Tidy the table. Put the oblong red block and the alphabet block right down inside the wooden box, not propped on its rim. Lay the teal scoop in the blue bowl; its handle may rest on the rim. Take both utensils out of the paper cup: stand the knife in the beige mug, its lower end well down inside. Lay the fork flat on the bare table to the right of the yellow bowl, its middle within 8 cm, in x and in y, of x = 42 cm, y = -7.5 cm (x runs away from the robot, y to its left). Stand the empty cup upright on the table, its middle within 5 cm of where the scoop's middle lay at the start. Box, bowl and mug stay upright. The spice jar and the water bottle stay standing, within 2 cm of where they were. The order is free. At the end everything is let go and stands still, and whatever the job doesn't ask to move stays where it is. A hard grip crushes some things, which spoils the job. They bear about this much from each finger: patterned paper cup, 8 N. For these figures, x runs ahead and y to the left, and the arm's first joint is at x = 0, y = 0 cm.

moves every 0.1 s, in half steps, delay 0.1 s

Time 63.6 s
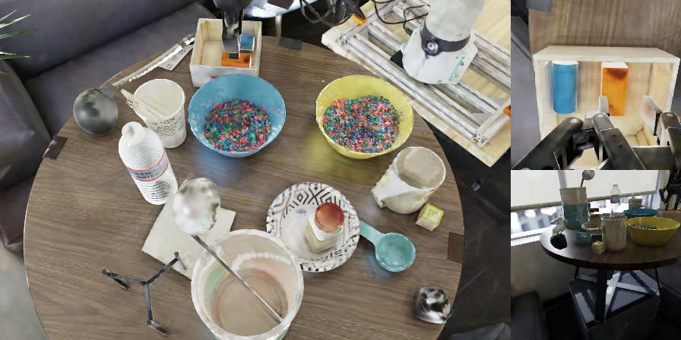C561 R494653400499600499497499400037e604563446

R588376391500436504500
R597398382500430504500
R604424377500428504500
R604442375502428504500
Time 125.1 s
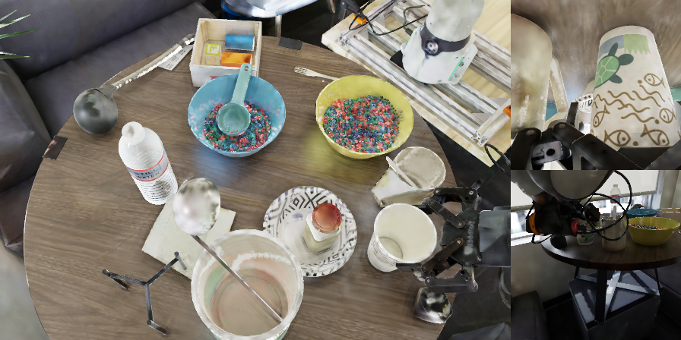C561 R554657305427564523471501404088e614578403

R526496485
R551490479
R571484478
R581454477
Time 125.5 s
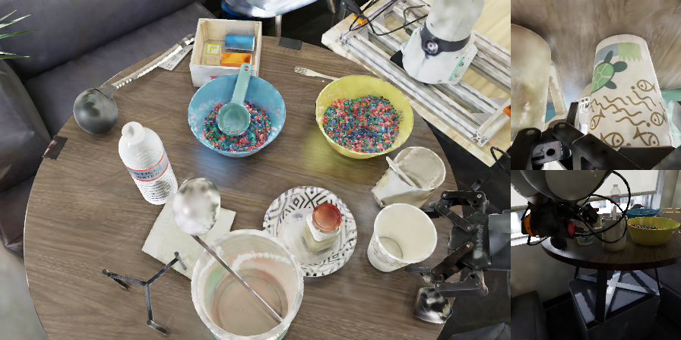C561 R559656302426564521473499404088e615578403

R585426477
R575412478502506496500
R563408479502506496500
R544428485505504494500
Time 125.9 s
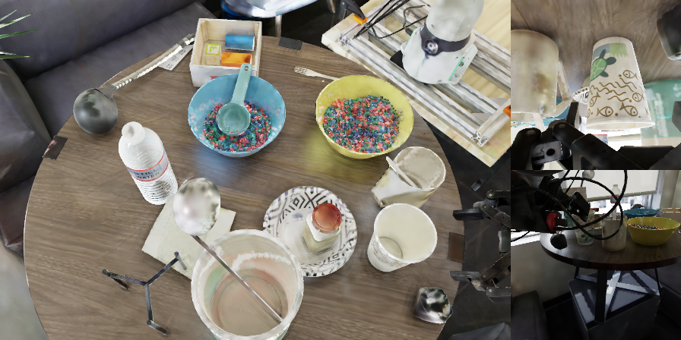C561 R571645298425563520472497404088e619578402

R529450489507502495500
R515476494507502495500
R506492499507502495500
R504498502507504495500
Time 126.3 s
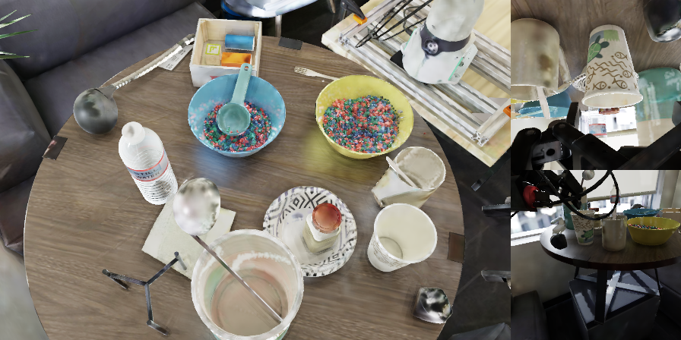C561 R574639297425563520472497404088e621579401

R504500504509504495500
R504498504507502495500
R506496505507502495500
R504496502504502496500
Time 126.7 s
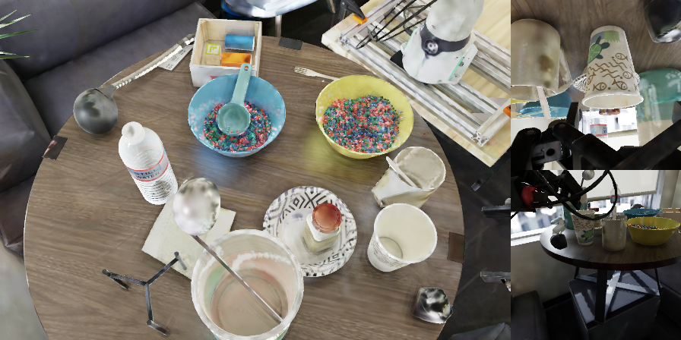C561 R574639297426564521471499404088e621579400

R504496502
hold
hold
hold
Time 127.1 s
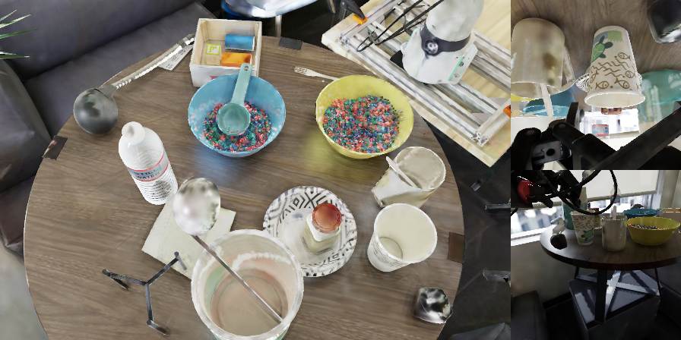C561 R575638297427564523470500404088e621580399

hold
hold
hold
hold
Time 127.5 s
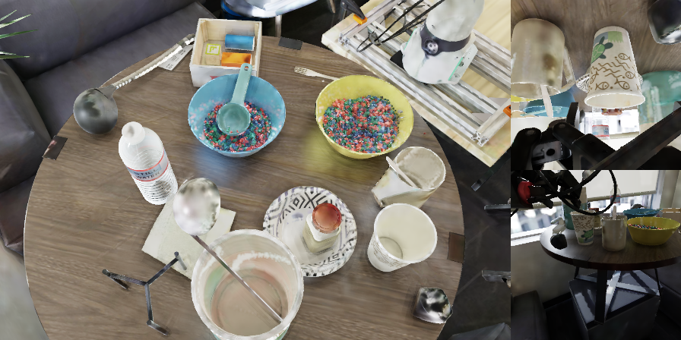C561 R575639297427564523470500405088e621580399

hold
hold
hold
hold
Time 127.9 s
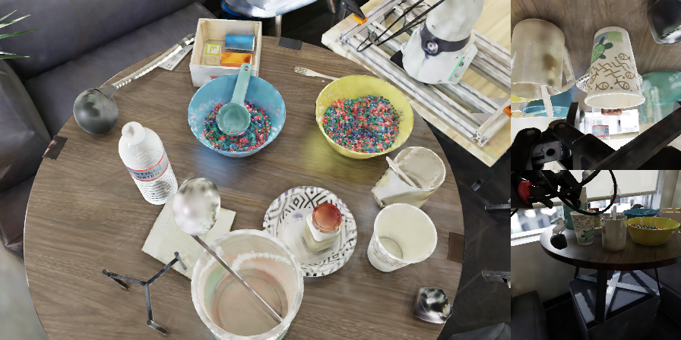C561 R575639297427564523470500405088e621580399

hold
hold
hold
hold
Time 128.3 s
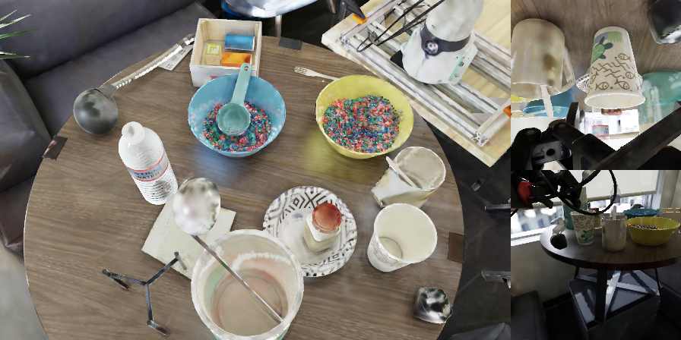C561 R575639297427564523470500405088e621580399

hold
hold
hold
hold
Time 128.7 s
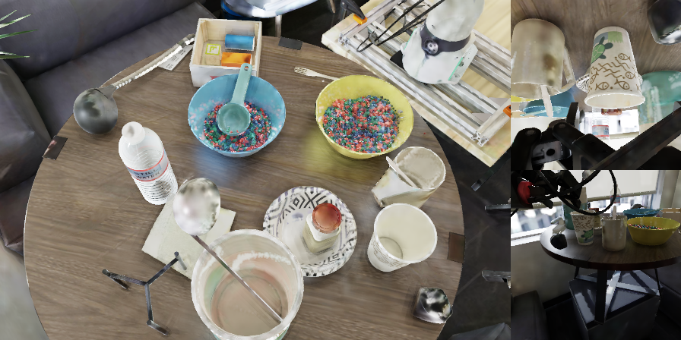C561 R575639297427564523470500405088e621580399

done
